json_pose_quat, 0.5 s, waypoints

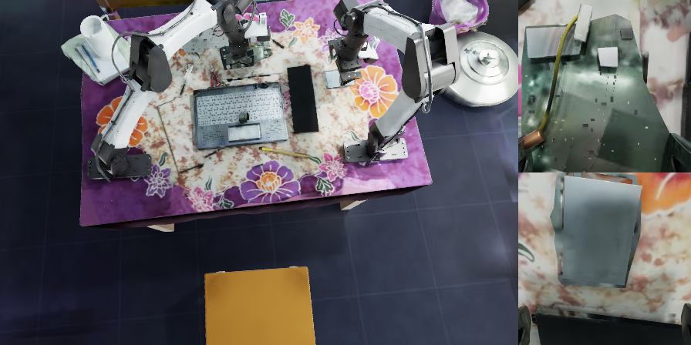R 267 -314 77, 1 7 -100, -98 -18 -2, 98. L 353 -25 75, -2 -37 -93, -100 -7 5, 84. Camera -312 -16 987, 26 -2 -96, -7 -100 0
{"right": {"position": [0.267, -0.314, 0.077], "rotation": [0.029, -0.767, 0.640, 0.017], "gripper": 0.098}, "left": {"position": [0.353, -0.025, 0.075], "rotation": [0.146, 0.722, -0.666, 0.123], "gripper": 0.084}}

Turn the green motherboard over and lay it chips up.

{"right": {"position": [0.274, -0.327, 0.062], "rotation": [0.003, -0.744, 0.668, -0.001]}, "left": {"position": [0.354, -0.021, 0.034], "rotation": [0.111, 0.707, -0.690, 0.105], "gripper": 0.073}}
